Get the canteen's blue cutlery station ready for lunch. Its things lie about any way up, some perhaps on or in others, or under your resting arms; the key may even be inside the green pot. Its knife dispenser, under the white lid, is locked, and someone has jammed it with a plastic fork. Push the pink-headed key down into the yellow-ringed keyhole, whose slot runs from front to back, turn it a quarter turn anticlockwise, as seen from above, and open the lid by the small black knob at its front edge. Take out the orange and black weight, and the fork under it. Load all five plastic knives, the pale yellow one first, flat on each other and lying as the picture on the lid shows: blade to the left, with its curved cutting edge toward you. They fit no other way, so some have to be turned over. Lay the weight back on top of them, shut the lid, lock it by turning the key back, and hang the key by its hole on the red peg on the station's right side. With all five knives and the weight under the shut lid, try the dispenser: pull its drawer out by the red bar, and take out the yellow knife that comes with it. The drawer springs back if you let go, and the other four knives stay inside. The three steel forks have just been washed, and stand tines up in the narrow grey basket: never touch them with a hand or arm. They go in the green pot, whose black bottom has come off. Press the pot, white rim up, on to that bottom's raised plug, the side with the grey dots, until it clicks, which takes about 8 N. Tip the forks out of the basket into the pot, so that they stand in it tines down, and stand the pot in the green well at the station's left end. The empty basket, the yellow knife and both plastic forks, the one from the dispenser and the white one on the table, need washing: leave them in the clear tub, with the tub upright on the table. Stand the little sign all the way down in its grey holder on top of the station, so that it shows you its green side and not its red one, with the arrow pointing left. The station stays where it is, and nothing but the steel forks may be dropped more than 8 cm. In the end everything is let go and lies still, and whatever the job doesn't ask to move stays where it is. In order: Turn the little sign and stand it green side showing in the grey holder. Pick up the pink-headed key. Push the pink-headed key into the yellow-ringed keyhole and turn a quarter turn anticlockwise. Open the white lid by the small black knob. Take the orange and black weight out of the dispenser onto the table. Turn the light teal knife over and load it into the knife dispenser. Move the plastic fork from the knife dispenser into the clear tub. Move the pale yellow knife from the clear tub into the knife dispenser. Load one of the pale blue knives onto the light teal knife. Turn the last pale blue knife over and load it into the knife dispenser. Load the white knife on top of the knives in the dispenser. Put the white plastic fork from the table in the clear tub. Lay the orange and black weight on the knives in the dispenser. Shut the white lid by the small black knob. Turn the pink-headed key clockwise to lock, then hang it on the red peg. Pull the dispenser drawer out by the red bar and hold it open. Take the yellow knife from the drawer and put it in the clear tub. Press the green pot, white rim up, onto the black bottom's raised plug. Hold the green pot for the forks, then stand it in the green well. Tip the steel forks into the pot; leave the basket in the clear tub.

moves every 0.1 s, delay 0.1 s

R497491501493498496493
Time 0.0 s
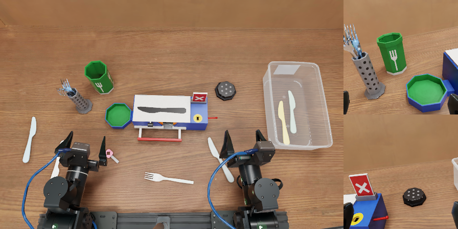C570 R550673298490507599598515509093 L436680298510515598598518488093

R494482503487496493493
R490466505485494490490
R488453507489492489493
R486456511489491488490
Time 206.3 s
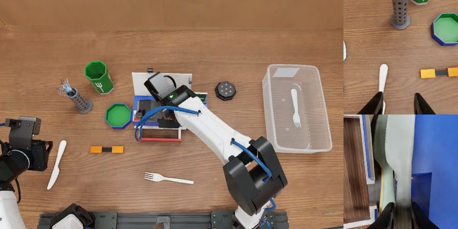C570 R494695320487597520502481598017 L412668288506582557600499492030

R501534490483501504500
R502535489488500501500
R503534489489500500500
R503535489489500500500
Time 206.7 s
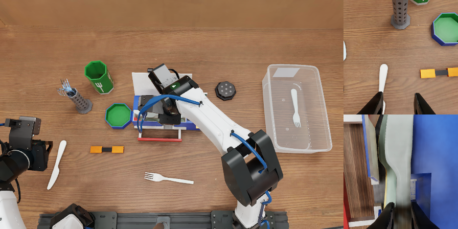C570 R494695320483598511504489599017 L412668288506582557600499492030

R503535489489500500500
R503535489489500500500
R503535489489500499500
R503535489489500499500
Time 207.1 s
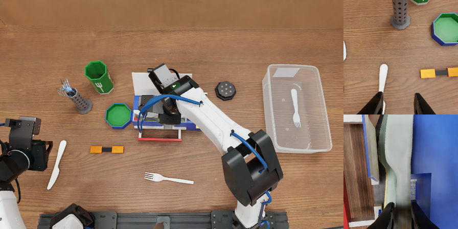C570 R494695320483598511504489599017 L412668288506582557600499492030

R503535489490500499500
R503535489490500499500
R503535489489500499500
R503535489489500499500
R503534489490500499500
R503535489490500499500
R500500500500500500500
hold
hold
hold
hold
R500500500
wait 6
R500489499501500499500
R500479499503500499500
R501477500510499499500
R501479499516499498500
R503480495522498497500
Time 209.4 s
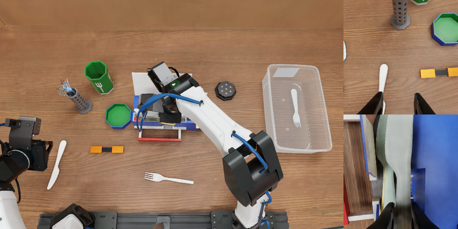C570 R494692321485598515504485599017 L412668288506582557600499492030

R508484490523498495500
R512488490524499494500
R514492490525500492500
R515493490525500492500
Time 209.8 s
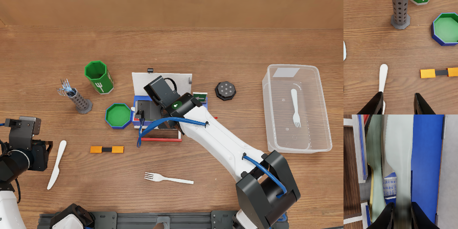C570 R493688320485591539501460592017 L412668288506582557600499492030

R515492491525500491500
R517492492525500491500
R517492492526500490500
R518494491525500490500
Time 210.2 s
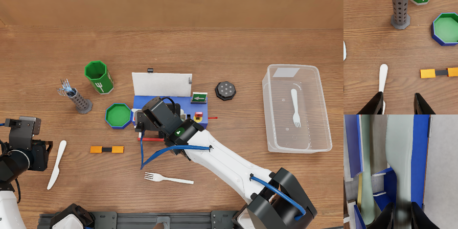C570 R494687319487577563498437577017 L412668288506582557600499492030

R518495491524500490500
R516499492517501491500
R514503493510502492500
R510505495506502495500
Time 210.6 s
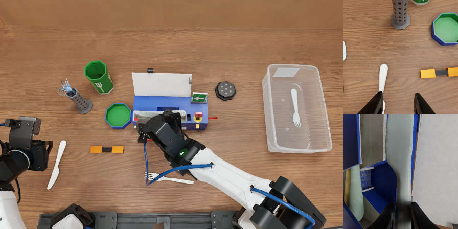C570 R495687317491562578493421561017 L412668288506582557600499492030

R507507495505501496500
R506511494503500496500
R506512493501500496500
R507511493500500496500
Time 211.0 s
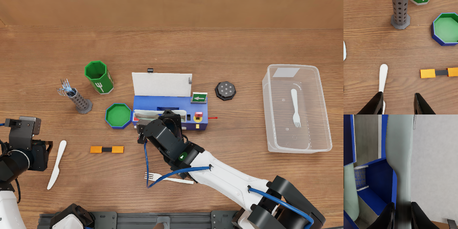C570 R496687318492557582493418557017 L412668288506582557600499492030

R506509493500500497500
R506508493
R506508493
R505508493
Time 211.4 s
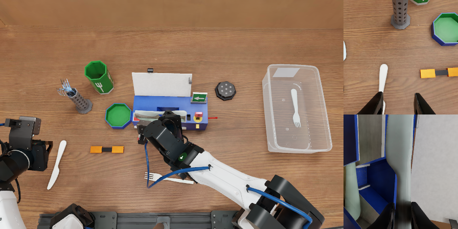C570 R496688318493557582492418557017 L412668288506582557600499492030

R504505495
R502501498
R502499499
R501498500
